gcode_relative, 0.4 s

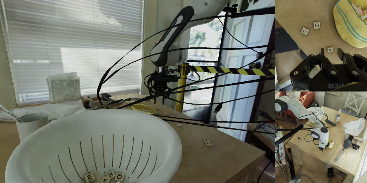R 550 -321 46, 1 -1 -100, 99 16 1, 44. Camera 498 451 291, 23 -95 -23, -97 -24 2

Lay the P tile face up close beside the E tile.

G91 G1 X2.6 Y-4.5 Z-9.0 A0.1 B-0.1 C-0.1 S43.7
